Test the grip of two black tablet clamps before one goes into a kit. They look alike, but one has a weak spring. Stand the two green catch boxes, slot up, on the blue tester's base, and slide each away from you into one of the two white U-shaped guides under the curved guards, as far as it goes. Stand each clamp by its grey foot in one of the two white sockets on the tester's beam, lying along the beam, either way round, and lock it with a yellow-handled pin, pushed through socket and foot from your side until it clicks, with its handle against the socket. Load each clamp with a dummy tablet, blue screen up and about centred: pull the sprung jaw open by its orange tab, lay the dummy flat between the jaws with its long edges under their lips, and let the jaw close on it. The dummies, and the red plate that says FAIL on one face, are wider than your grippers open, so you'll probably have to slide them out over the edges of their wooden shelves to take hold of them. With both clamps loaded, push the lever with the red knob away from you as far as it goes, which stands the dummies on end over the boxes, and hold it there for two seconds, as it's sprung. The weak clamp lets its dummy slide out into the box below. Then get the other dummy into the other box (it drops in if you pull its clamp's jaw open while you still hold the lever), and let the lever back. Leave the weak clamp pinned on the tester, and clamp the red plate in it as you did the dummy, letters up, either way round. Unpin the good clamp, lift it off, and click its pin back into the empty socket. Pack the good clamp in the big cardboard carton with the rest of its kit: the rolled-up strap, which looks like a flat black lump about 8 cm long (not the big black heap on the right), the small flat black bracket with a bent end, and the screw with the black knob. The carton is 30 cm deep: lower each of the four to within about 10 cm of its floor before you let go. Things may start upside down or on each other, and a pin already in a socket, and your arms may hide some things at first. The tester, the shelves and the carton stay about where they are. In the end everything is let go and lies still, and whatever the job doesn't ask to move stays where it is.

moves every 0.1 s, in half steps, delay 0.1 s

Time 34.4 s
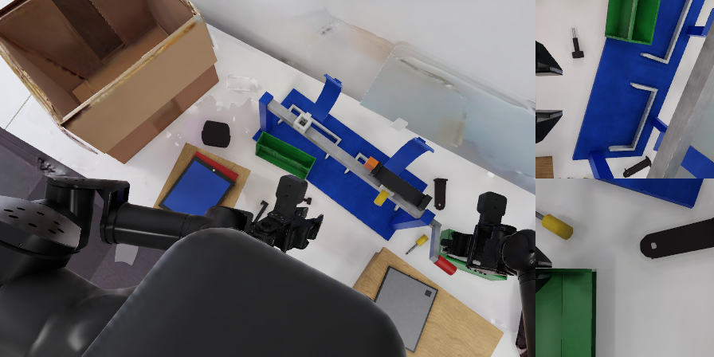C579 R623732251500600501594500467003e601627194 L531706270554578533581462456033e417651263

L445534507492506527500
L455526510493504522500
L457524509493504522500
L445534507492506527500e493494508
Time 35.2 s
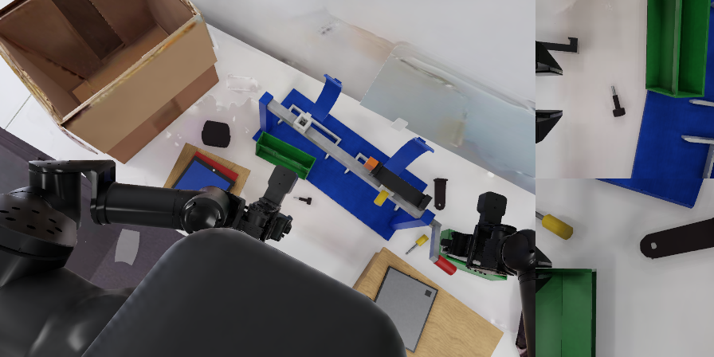C579 R623732251500600501594500467003e601627194 L512718271527594518586485452033e413647269

L476516506498502513500
L479514507498502510500
L476516501497502511500
L475516504497502511500
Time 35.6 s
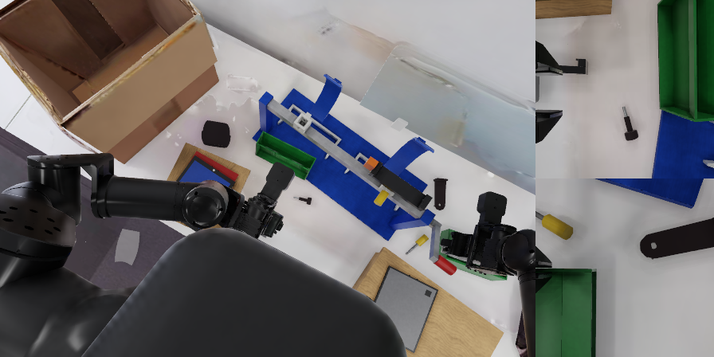C579 R623732251500600501594500467003e601627194 L506721272518597515586492450033e414646271

L480514504496502509500
L484510504498502508500
L486508503499500507500
L487508500498500505500
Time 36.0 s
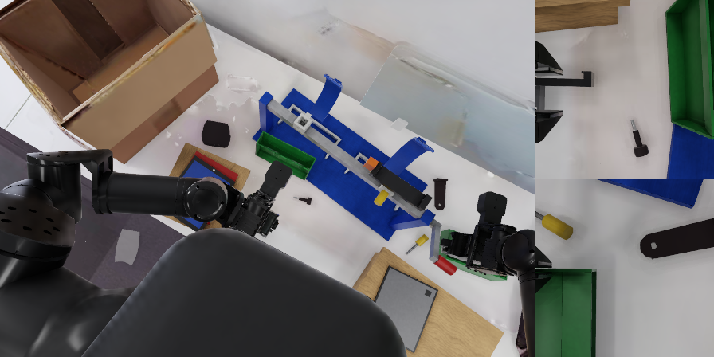C579 R623732251500600501594500467003e601627194 L502723273512598513586496449033e414646272

L487510500498502505500
L488510502499502507500
L489508501
L496504497
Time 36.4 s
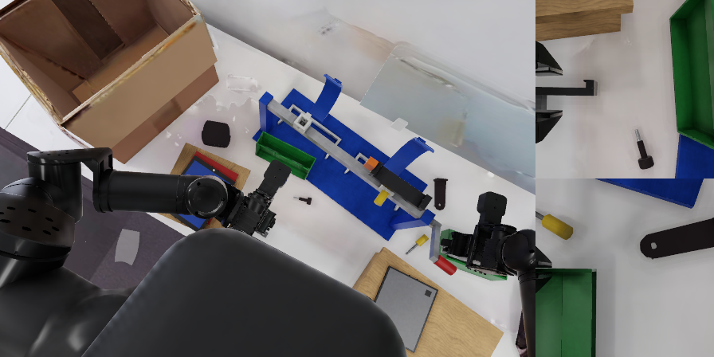C579 R623732251500600501594500467003e601627194 L500725273508599512586499449033e414646273

L498502496
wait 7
L501520502
L502540504
L500546504
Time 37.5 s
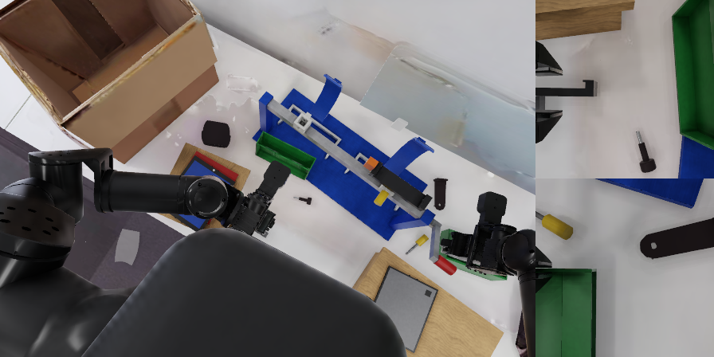C579 R623732251500600501594500467003e601627194 L499728273508599512586499449033e415646272

L502538504498502501500
L502528504
L503514505
L502512504
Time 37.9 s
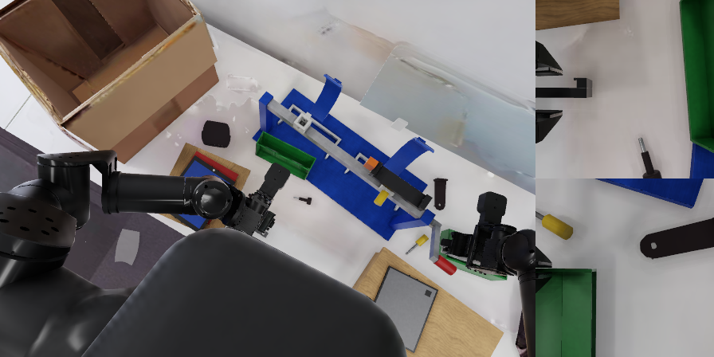C579 R623732251500600501594500467003e601627194 L499735274508599511585499448033e417647272

L504514503
L501516502
L504514503
L504512503
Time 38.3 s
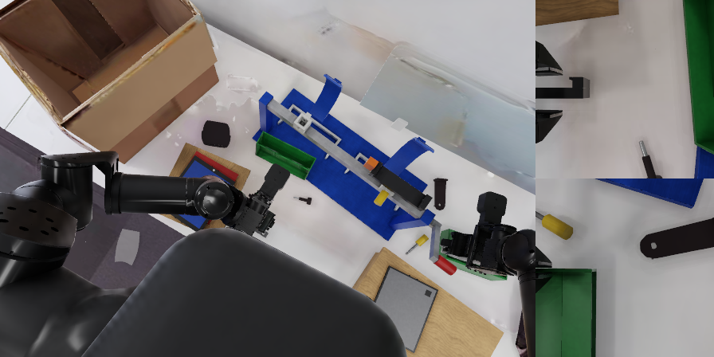C579 R623732251500600501594500467003e601627194 L499738274508599511585499448033e418648272

L504512503
L502512504
L502506504
hold
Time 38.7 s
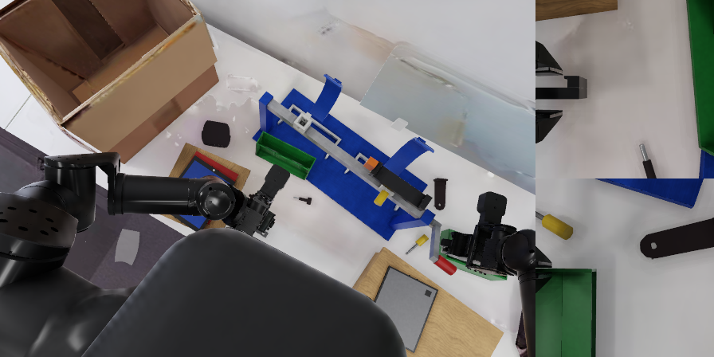C579 R623732251500600501594500467003e601627194 L499740274508599511585499448033e419648271

L504498503502500499467
L504498503502500499467
L503498501500500500479
L502500499500500500491
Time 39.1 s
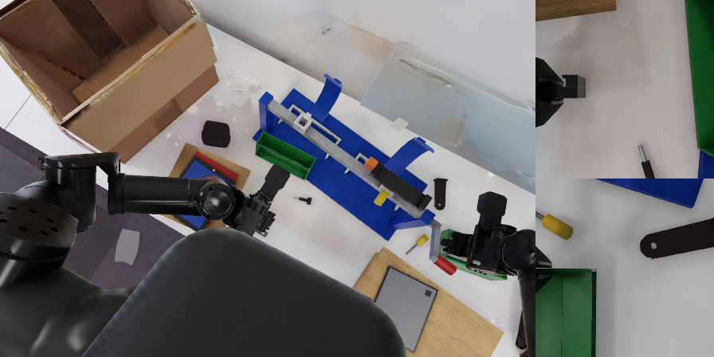C579 R623732251500600501594500467003e601627194 L500740274508599511585499448010e419648272

L502500499500500500491
L502500499500500500491
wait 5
L502454504502500499491
L503408505505502497491
L517396518515504485491
L523408526525506480491
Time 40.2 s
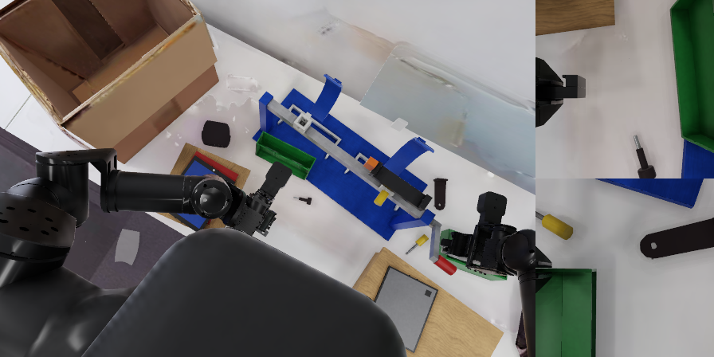C579 R623732251500600501594500467003e601627194 L501729275510598515585500447010e416646273

L520422530530508480491
L520432525529508478491
L519436524529508478491e468492487
L520436521527508479491e472492485
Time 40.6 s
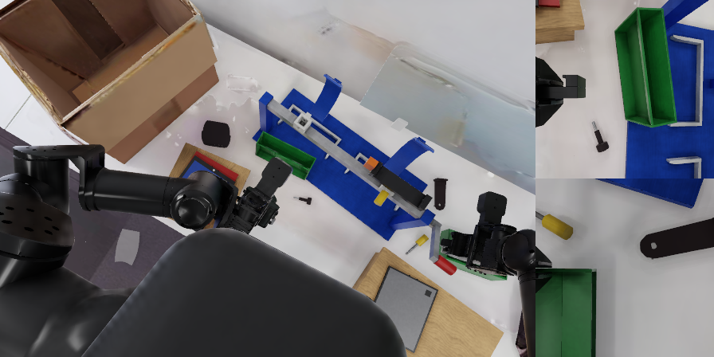C579 R623732251500600501594500467003e601627194 L506713283526590536582499442010e409643274

L520436525527506479491
L519436528530506480491
L518436525528508481491
L518438522527508479491
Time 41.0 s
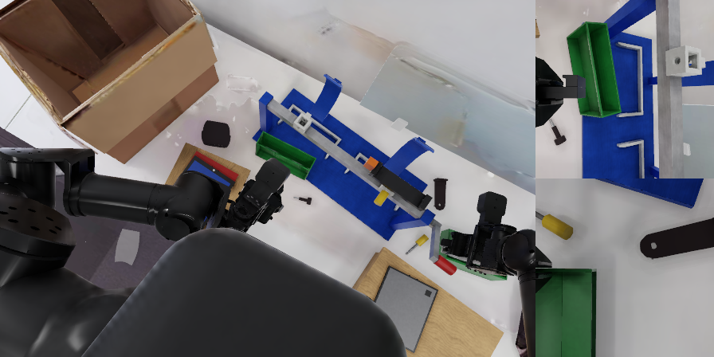C579 R623732251500600501594500467003e601627194 L511699289541575552578501438010e405641272

L519436526530508480491
L519438524528508481491
L520436525528508481491e485494492
L519436528530508480491e486496491
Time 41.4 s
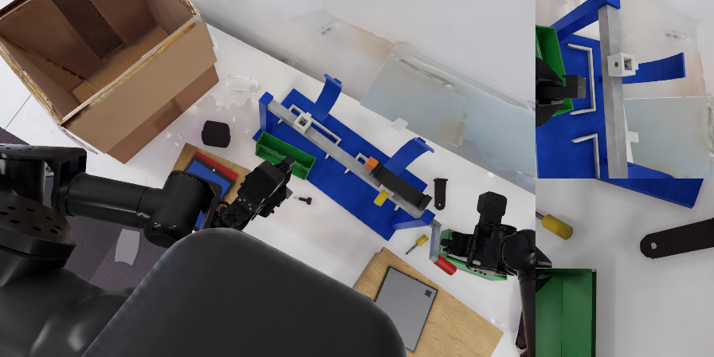C579 R623732251500600501594500467003e601627194 L515685295554554564575503434010e402638273

L518436529527506479491
L518438529528506481491
L518438529530506480491
L518438529530508480491
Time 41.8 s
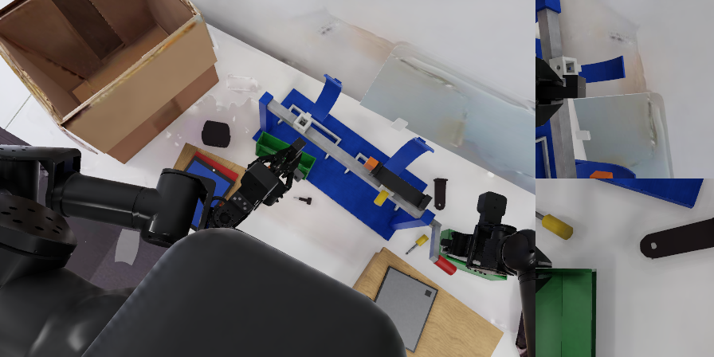C579 R623732251500600501594500467003e601627194 L520671301565530570572507431010e400637273

L519438531530508480491
L519438531530506480491
L510466519541506514491e504498507
L504490507555504548491e502492512
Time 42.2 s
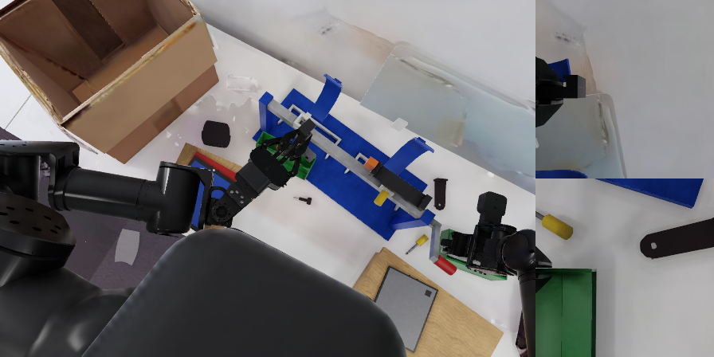C579 R623732251500600501594500467003e601627194 L524659306571506571569517430010e401637275

L499492503558504558491
L500492500558504558491
L502494499558504558491
L504494495557506556491
